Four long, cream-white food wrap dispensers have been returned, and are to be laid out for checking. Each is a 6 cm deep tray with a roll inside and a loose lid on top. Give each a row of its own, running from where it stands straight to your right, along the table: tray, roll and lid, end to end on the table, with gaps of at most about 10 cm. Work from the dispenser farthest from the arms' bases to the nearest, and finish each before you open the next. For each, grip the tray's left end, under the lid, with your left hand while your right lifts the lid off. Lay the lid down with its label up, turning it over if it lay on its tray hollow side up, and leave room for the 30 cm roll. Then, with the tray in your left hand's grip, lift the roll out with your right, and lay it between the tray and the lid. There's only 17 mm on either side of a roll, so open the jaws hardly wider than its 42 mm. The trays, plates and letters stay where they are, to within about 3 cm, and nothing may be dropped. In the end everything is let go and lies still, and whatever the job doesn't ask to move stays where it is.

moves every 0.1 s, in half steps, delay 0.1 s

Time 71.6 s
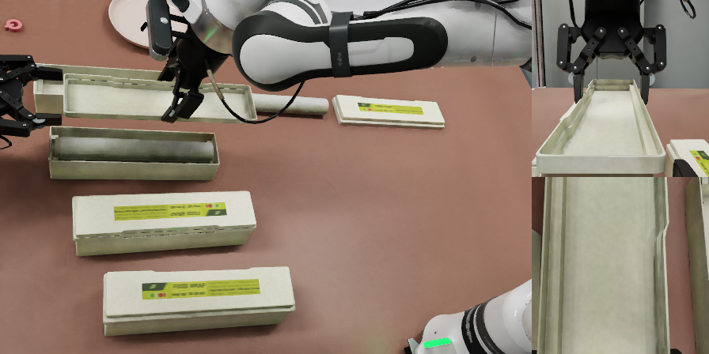C554 R513675399471596494480500598080e633571355 L476674392598500519519500402089e339627299

L504500502e504490507
Le504490507
hold
L507502500
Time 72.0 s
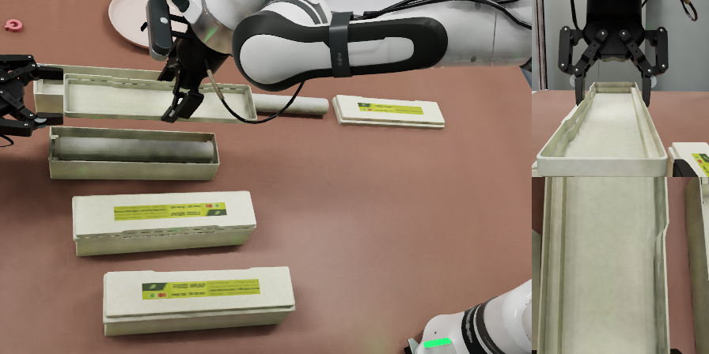C554 R513675399471596494480500598080e633571355 L476673392598499519519500402089e339627300

L510500501
L514500503
L517500504
L518502506
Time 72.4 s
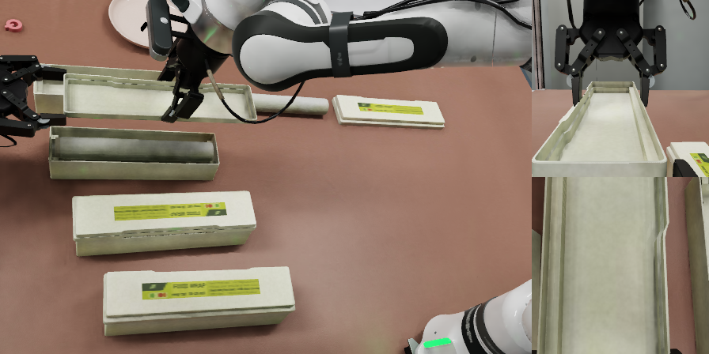C554 R513675399471596494480500598080e633571355 L478673392598499518518500402089e340627301

L519502507e509496518
L517502508e509498518
L517504508
L511504507
